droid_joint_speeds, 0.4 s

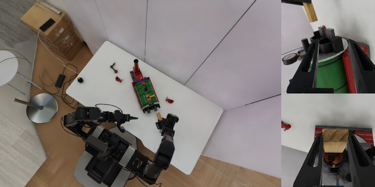R joints 9 117 -53 5 18 138, 354 -217 92, 30 36 -88, -82 57 -4, 29. L joints -55 125 -33 -64 -3 96, 259 -51 118, 48 -74 -47, -18 44 -88, 39. Camera 165 -159 1323, 22 14 -97, 53 -85 0

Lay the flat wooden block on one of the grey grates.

[0.12, 0.08, -0.10, -0.07, -0.03, 0.24, 1.00, 0.00, 0.00, 0.00, 0.00, 0.00, 0.00, 0.59]
